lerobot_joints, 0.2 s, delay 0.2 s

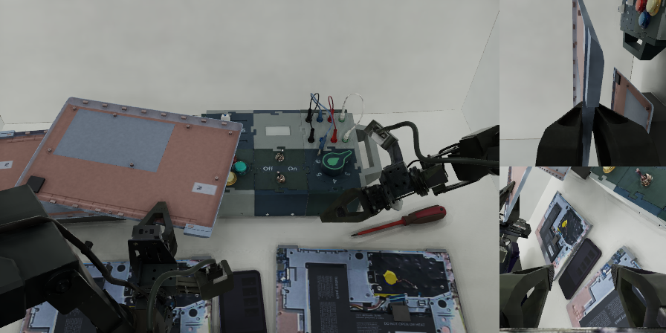R joints -5 17 35 65 67 -82, 324 -149 154, -2 85 -52, 53 -43 -73, 61. L joints -55 19 64 128 85 -85, 317 131 197, 100 -6 -3, -3 0 -100, 2. Camera -106 23 827, 62 -4 -78, -7 -100 0
{"right_j1.pos": -5.3, "right_j2.pos": 17.1, "right_j3.pos": 35.3, "right_j4.pos": 64.6, "right_j5.pos": 67.3, "right_j6.pos": -82.2, "right_grip.pos": 92, "left_j1.pos": -55.3, "left_j2.pos": 19.5, "left_j3.pos": 64.3, "left_j4.pos": 128.2, "left_j5.pos": 85.5, "left_j6.pos": -85.2, "left_grip.pos": 3}

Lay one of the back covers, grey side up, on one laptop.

{"right_j1.pos": 5.7, "right_j2.pos": 19.9, "right_j3.pos": 46.2, "right_j4.pos": 105.3, "right_j5.pos": 73.3, "right_j6.pos": -77.2, "right_grip.pos": 93, "left_j1.pos": -55.6, "left_j2.pos": 19.5, "left_j3.pos": 64.3, "left_j4.pos": 128.3, "left_j5.pos": 85.3, "left_j6.pos": -84.8, "left_grip.pos": 0}
